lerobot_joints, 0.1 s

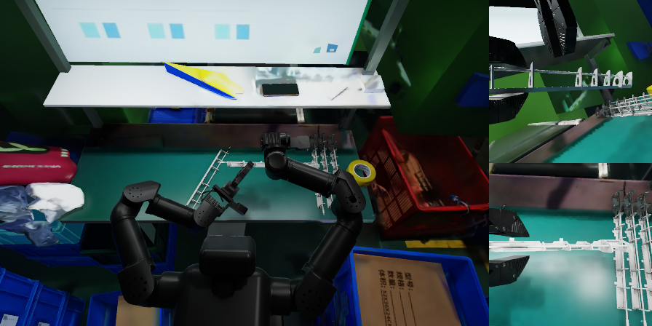R joints -111 -37 95 -104 -175 -64 -88, 547 -164 247, 35 -5 -94, -94 -9 -34, 30. L joints -98 31 -124 -129 -19 71 12, 545 -63 208, 83 -55 10, 30 29 -91, 37. Camera -148 -44 1255, 56 0 -83, 3 -100 2
{"right_j1.pos": -111.5, "right_j2.pos": -37.1, "right_j3.pos": 95.1, "right_j4.pos": -103.9, "right_j5.pos": -174.6, "right_j6.pos": -64.4, "right_j7.pos": -87.7, "right_grip.pos": 28, "left_j1.pos": -98.4, "left_j2.pos": 31.5, "left_j3.pos": -123.8, "left_j4.pos": -128.5, "left_j5.pos": -19.0, "left_j6.pos": 70.7, "left_j7.pos": 12.0, "left_grip.pos": 34}

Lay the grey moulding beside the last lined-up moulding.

{"right_j1.pos": -108.7, "right_j2.pos": -36.7, "right_j3.pos": 95.4, "right_j4.pos": -102.4, "right_j5.pos": -174.5, "right_j6.pos": -63.5, "right_j7.pos": -85.6, "right_grip.pos": 28, "left_j1.pos": -98.4, "left_j2.pos": 31.5, "left_j3.pos": -123.8, "left_j4.pos": -128.5, "left_j5.pos": -19.0, "left_j6.pos": 70.7, "left_j7.pos": 12.0, "left_grip.pos": 20}
